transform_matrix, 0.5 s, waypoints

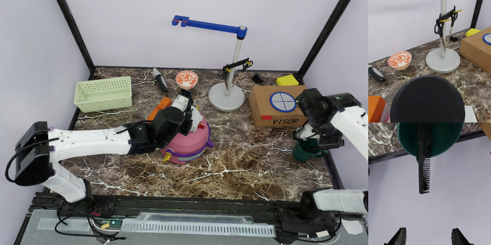R 209 -465 208, 15 -67 -73, 96 -7 26, 50. L 279 42 241, 85 -40 -34, -44 -89 -7, 26. Camera -198 36 863, 56 2 -83, 4 -100 0
right matrix: 0.224 0.963 0.147 0.209 0.737 -0.069 -0.672 -0.465 -0.638 0.259 -0.725 0.208; gripper: 0.050
left matrix: 0.277 -0.444 0.852 0.279 -0.208 -0.893 -0.398 0.042 0.938 -0.067 -0.339 0.241; gripper: 0.026

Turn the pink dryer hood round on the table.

right matrix: 0.224 0.963 0.147 0.209 0.737 -0.069 -0.673 -0.465 -0.638 0.259 -0.725 0.208
left matrix: 0.161 -0.779 0.605 0.268 -0.232 -0.626 -0.744 0.022 0.959 -0.020 -0.281 0.272; gripper: 0.000
